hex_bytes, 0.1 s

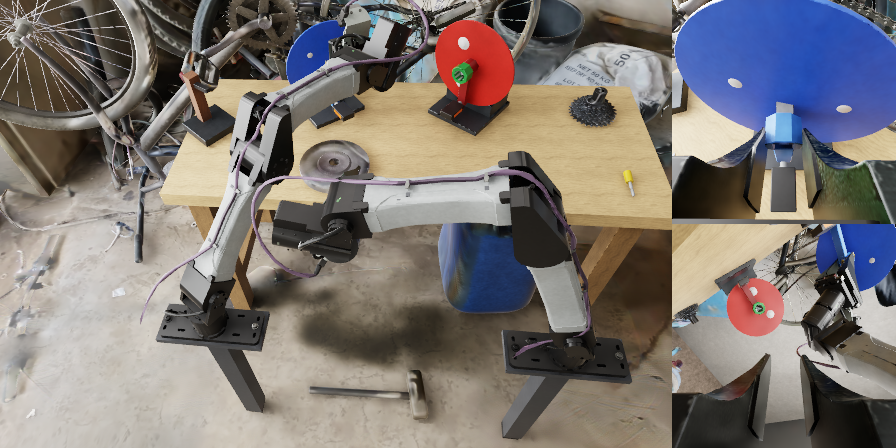R 9 633 605, 10 42 90, -80 -50 32, 28. L -40 647 964, -52 22 83, 85 9 51, 32. Camera 1332, -5 78 62, 100 6 0

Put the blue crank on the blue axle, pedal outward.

800800800800800800AEC8008008007FB7FA808FFF
